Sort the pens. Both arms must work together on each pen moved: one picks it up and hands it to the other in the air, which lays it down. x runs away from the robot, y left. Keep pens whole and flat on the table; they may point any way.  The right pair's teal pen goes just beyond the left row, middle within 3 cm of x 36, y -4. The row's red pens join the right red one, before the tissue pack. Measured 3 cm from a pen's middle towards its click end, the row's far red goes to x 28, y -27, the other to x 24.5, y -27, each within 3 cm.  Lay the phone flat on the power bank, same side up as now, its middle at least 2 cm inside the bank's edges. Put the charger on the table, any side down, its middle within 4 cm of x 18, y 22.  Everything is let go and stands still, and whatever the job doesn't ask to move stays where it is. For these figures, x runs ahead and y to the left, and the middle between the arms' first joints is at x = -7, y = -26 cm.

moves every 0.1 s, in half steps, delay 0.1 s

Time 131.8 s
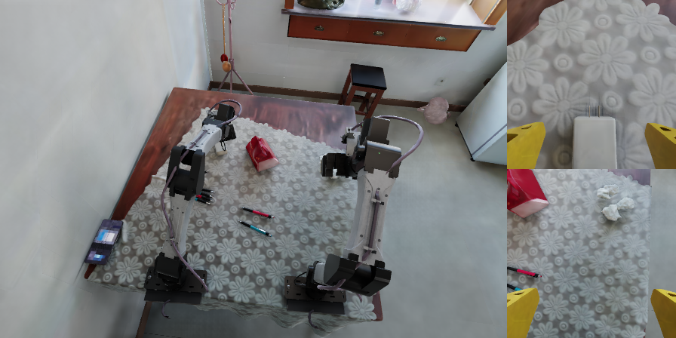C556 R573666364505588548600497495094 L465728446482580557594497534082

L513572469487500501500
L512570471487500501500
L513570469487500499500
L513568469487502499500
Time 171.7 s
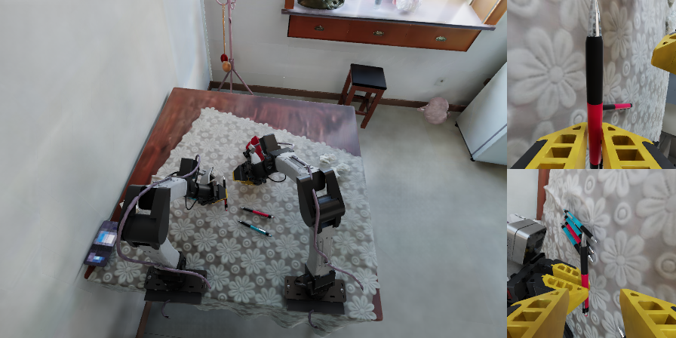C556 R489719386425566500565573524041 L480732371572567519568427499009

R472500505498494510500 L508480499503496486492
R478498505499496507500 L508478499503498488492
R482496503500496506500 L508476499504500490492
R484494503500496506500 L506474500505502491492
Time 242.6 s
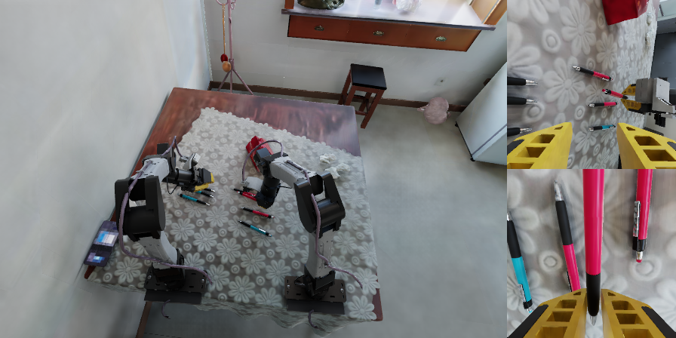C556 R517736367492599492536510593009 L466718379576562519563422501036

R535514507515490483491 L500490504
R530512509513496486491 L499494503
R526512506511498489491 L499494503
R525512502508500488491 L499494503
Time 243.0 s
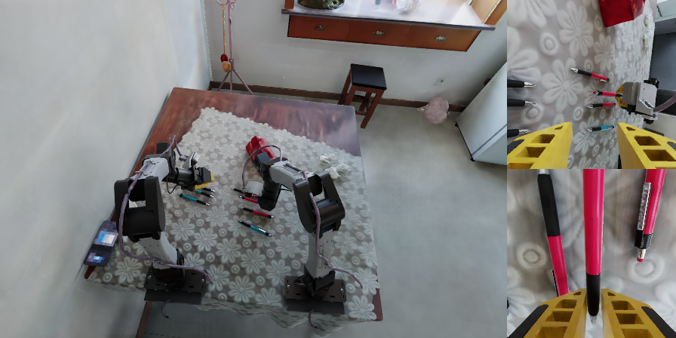C556 R520740368497600496530504595009 L466718379576561520563422500036

R525514502506500489491 L499496503
R525516502506502489491 L499496503
R524518501506502489491 L499496503
R523516499504502490491 L499496503
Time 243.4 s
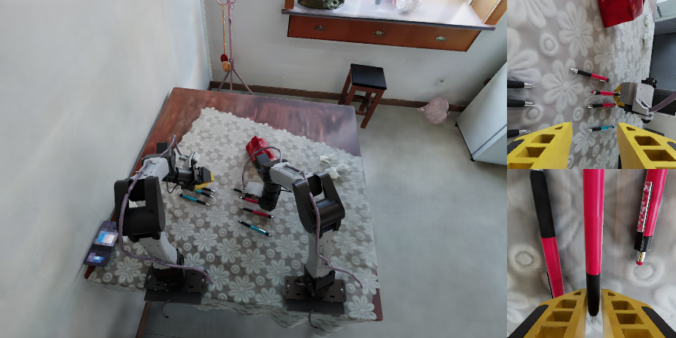C556 R520742368497600498529503596009 L466717379576561520563422499036

R523512499504502490491 L501496502
R524510501504502490491
R524508501502502490491
R524508501502502490491
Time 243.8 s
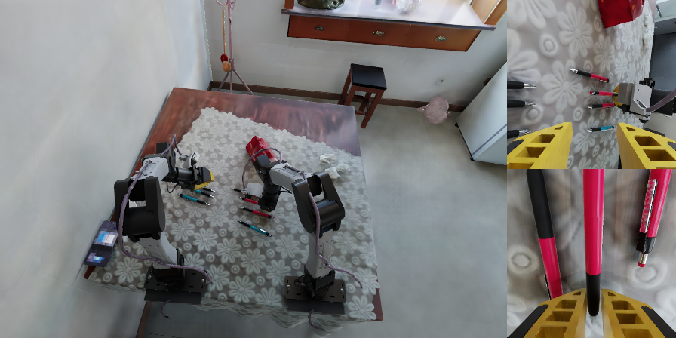C556 R520742368497600499529502596009 L466717380576561520563422499036

R524508501502504490491
R524508501502504490491
R524508501502504490491
R524508501502504490491
R524508501502504490491
R524508501502504490491
R520506502502504490491
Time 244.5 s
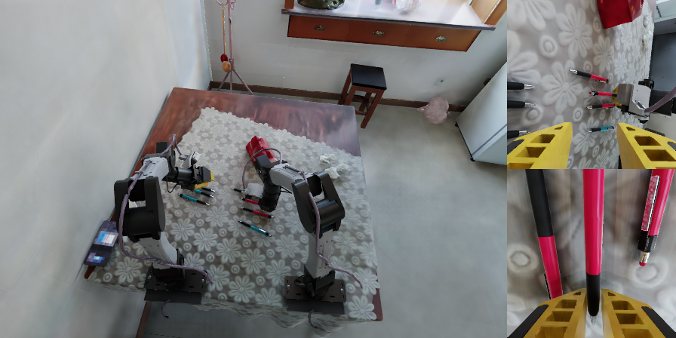C556 R521743368498600499528502596009 L466717380576561520563422499036

R514502503503502492491
R510502502
R507502501
R506500500
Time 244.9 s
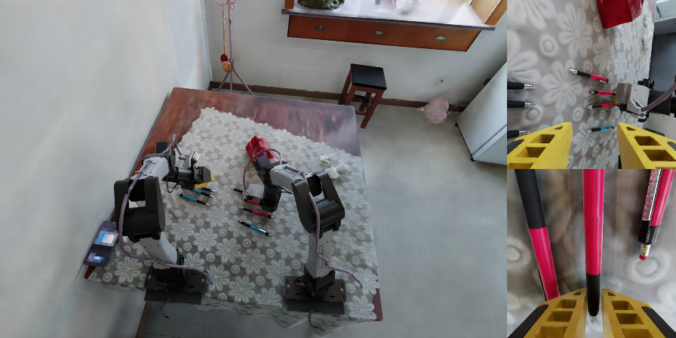C556 R522743368502600500528500596009 L466717380576561520563422499036

R504500500
R504500500
R505500502
R503500503
R503498503
hold
R503498503
R503498503
hold
R503498501500502500514
R501498502500502500513
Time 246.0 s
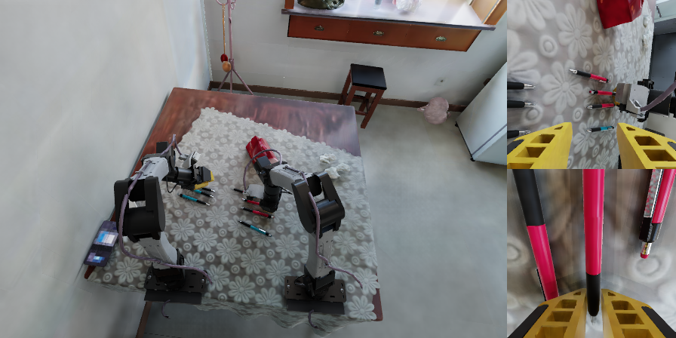C556 R523743368502600500528500596010 L466717380576561520563422499036

R501498502501502502510
hold
hold
hold
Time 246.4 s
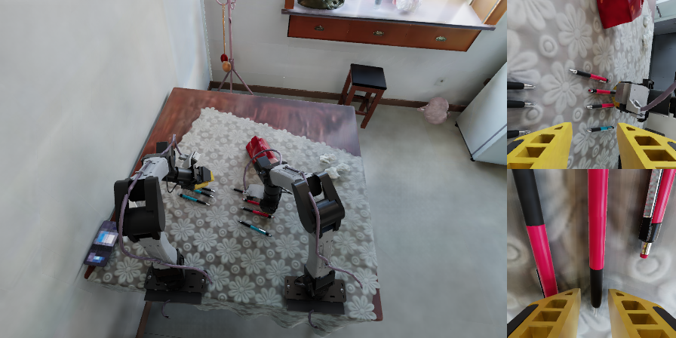C556 R523743368502600500528500596021 L466717380576561520563422499036

R496466510511502506500
R493434518522502510500
R486402508519506509512
R481382497514510507512
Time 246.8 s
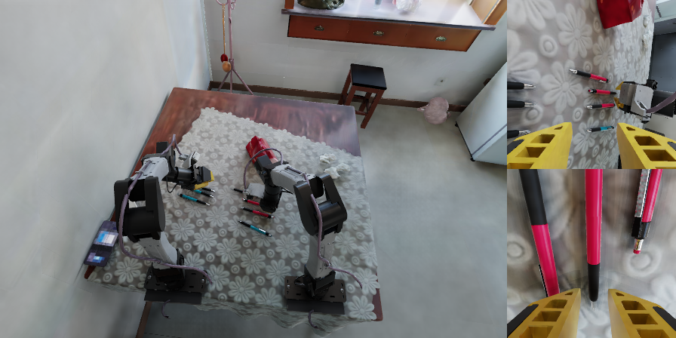C556 R522739369500600504529496596025 L466717380576561520563422499036

R472414470503512503506
R454444459505512502500
R453466446503512501500
R458480435500514500500
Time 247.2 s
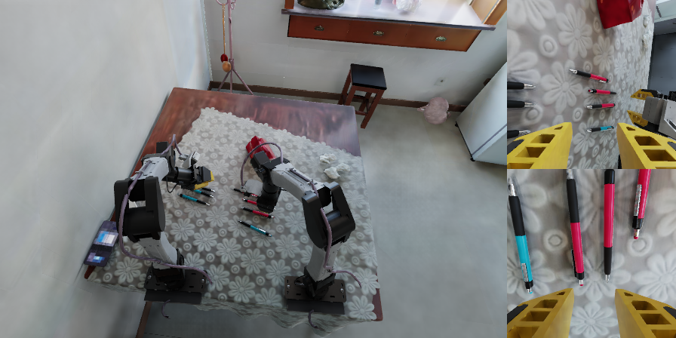C556 R518729363500600505532496595033 L466717380576561520563422499036

R468490429496514500500
R471494432495514498500
R479492450497512499500
R484502463500512500500
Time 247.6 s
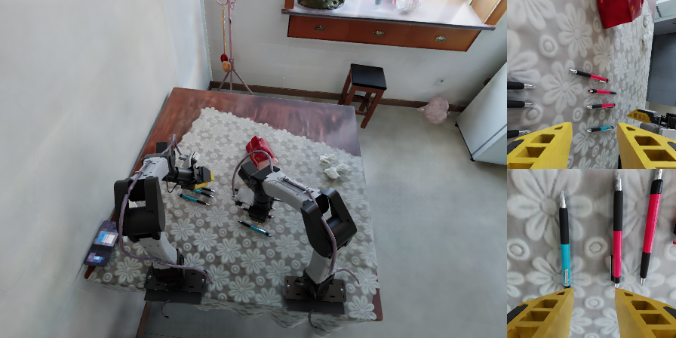C556 R512729353501600502535498594033 L466717380576561520563422499036

R489508470500510500500
R491512473500508500500
R488508481501506502500
R489506483
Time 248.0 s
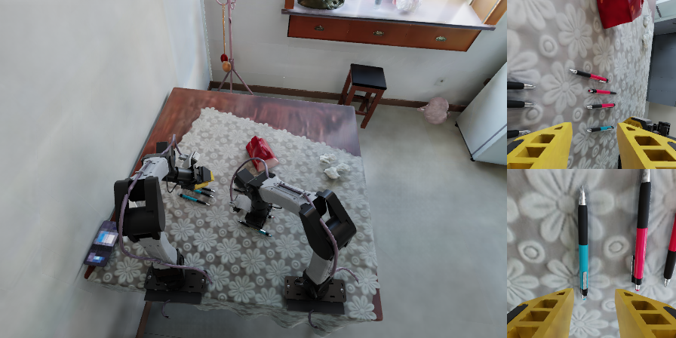C556 R511732348503600500539499592033 L466717380576561520563422499036

R489506485
R489506485
R492506486
R490506487
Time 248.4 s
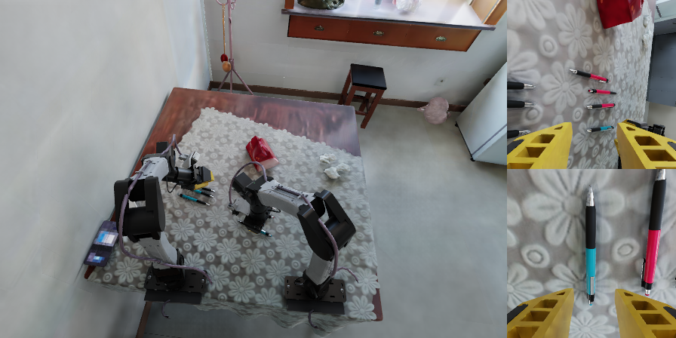C556 R510734346503600500540499592033 L466717380576561520563422499036

R493502488
R492498492
R494494496
R495494498
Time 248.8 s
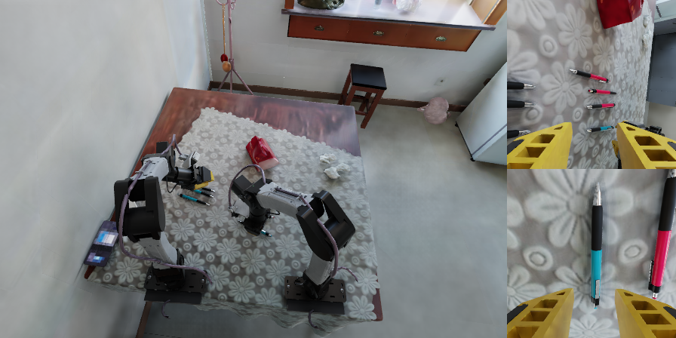C556 R510735345503600499540499592033 L466717380576561520563422499036

R494494496
R495494498
R495494498
R494494496
R494494496
R495494498
R495494498
R495494498
R495494498
R495494498
R495494498
R497494497
R497494499
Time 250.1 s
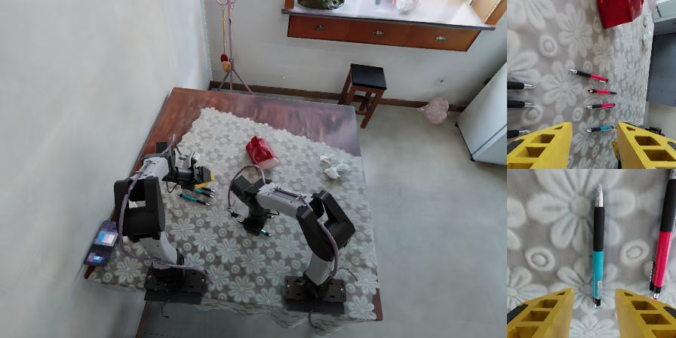C556 R509735344503600500540499592033 L466717380576561520563422499036

R498496501
hold
hold
R501512502500502500500
R501524502
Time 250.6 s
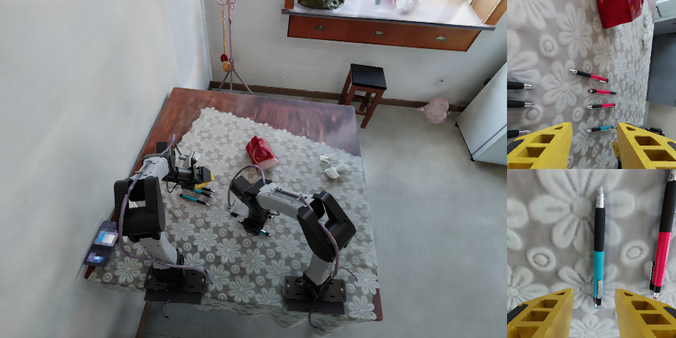C556 R509735344502600500540499591033 L466717380576561520563422499036

R504532500
R506528498
R507528497496500495500
R508530499496502495500
